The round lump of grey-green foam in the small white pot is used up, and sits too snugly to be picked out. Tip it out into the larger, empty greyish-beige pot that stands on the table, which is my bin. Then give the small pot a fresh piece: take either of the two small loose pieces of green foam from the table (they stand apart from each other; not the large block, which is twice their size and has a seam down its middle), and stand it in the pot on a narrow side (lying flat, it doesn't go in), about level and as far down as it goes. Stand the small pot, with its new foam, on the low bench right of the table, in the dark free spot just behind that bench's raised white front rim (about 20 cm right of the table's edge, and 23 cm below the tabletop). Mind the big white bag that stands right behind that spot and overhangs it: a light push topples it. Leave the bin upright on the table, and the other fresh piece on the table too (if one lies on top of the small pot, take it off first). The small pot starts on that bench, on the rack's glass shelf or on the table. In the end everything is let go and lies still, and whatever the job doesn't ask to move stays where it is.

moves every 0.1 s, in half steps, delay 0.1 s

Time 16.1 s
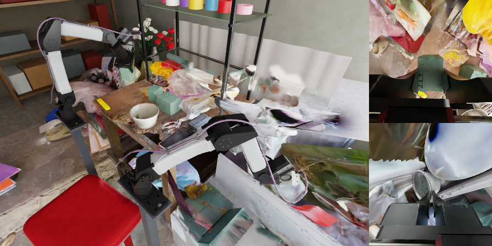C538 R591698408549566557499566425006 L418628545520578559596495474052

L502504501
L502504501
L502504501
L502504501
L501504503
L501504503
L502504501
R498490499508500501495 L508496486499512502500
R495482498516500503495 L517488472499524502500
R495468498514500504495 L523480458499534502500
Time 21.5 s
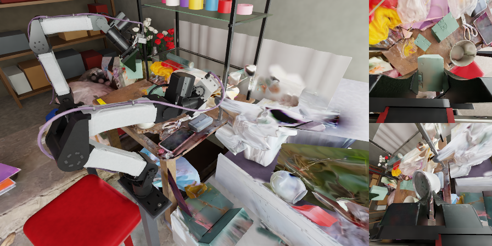C538 R510614423551532580563549440006 L442607500562579504513495401051

R481478518493514490495
R486470516497514488495
R500466509499516488495
R513466501500518491495
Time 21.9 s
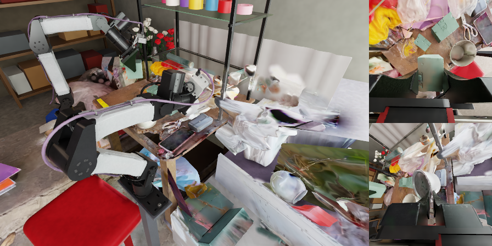C538 R502614428550534580567543440006 L442607500562579504513495401051

R514462502501516492495
R514462502501516492495
R508462506501514492495
R508464506503512493495
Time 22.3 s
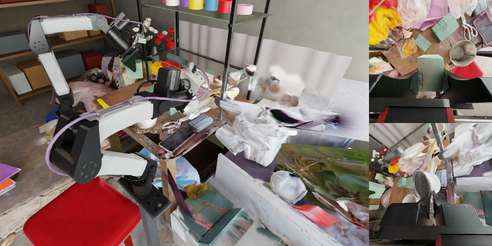C538 R501613429551533579568541439006 L442607500562579504513495401051

R508464506503512493495
R509466504503512493495
R509464504503512493495
R514466502503514493495
